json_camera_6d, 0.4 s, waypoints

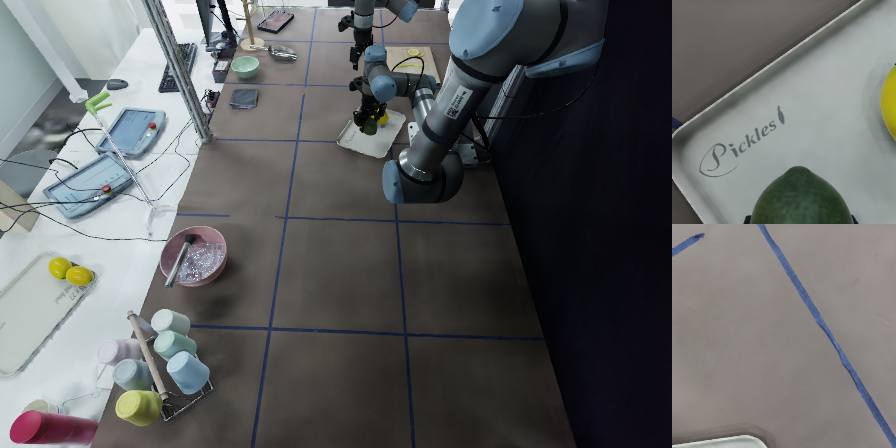R 108 -693 1504, 0 56 83, 55 -69 47, 88. L 131 -391 1399, 0 56 83, 87 -41 28, 60. Camera 1017, 0 -56 -83
{"right": {"position": [0.108, -0.693, 1.504], "rotation": [-0.833, -0.458, 0.311, 0.554, -0.688, 0.469], "gripper": 0.088}, "left": {"position": [0.131, -0.391, 1.399], "rotation": [-0.499, -0.719, 0.484, 0.867, -0.412, 0.281], "gripper": 0.060}}

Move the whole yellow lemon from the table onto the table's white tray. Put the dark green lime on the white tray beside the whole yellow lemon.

{"right": {"position": [0.092, -0.731, 1.518], "rotation": [-0.834, -0.456, 0.310, 0.551, -0.689, 0.471], "gripper": 0.088}, "left": {"position": [0.133, -0.376, 1.445], "rotation": [-0.502, -0.717, 0.484, 0.865, -0.417, 0.281], "gripper": 0.020}}
